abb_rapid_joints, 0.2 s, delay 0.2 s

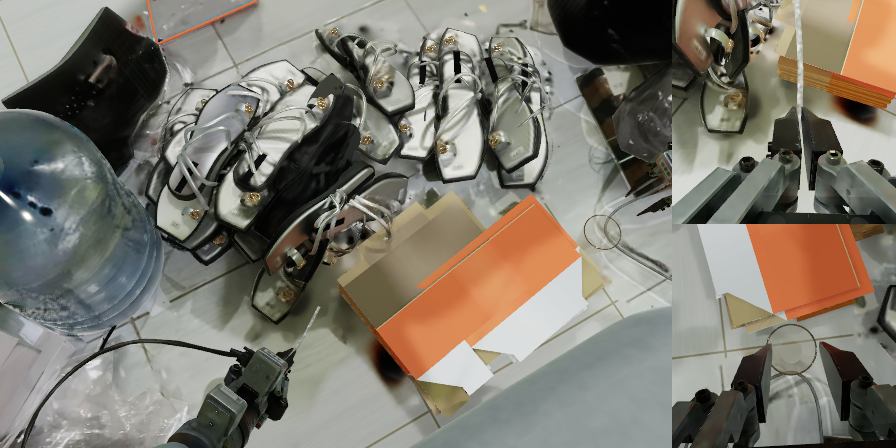R joints -29 -3 -53 76 25 33 -50, 218 -537 223, 4 44 -90, 100 -9 0, 34. L joints 94 -88 -34 -123 38 18 73, 271 51 231, 33 -63 -70, -89 -46 0, 4. Camera 121 60 1191, 29 -16 -94, -48 -88 0
T_ROB_R: MoveAbsJ [-29.1,-3.2,-52.6,76.0,25.2,32.9,-50.2], vmax, fine, tool0;
T_ROB_R: g_MoveTo 33.6;
T_ROB_L: MoveAbsJ [93.6,-87.8,-34.5,-122.7,38.2,17.9,72.9], vmax, fine, tool0;
T_ROB_L: g_MoveTo 4.0;

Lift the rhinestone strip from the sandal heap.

T_ROB_R: MoveAbsJ [-29.0,-2.5,-52.3,76.3,25.3,32.4,-51.1], vmax, fine, tool0;
T_ROB_L: MoveAbsJ [93.7,-87.9,-34.3,-123.2,38.1,18.2,73.1], vmax, fine, tool0;
T_ROB_L: g_MoveTo 0.0;
